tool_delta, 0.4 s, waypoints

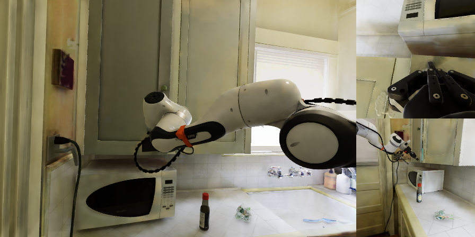R -88 155 844, -1 66 75, -99 9 -9, 1. Camera 529, 0 0 100, 100 -5 0

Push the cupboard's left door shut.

R496503507500501501499
